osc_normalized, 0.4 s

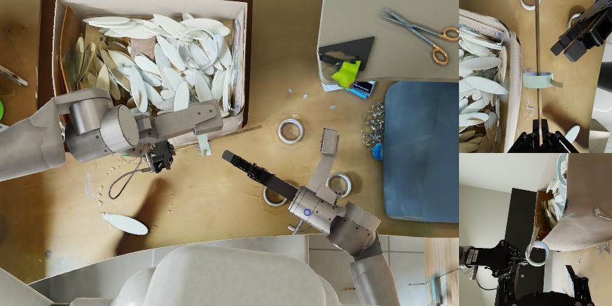R 285 1 150, 49 87 -7, 11 -14 -98, 70. L 292 118 168, 7 -25 -96, -96 -29 0, 4. Camera 106 1 1105, 19 1 -98, 3 -100 0

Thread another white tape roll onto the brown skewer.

[-0.087, -0.186, -0.139, -0.450, -0.357, 0.313, -1.00, 0.000, 0.000, 0.000, 0.000, 0.000, 0.000, 1.00]
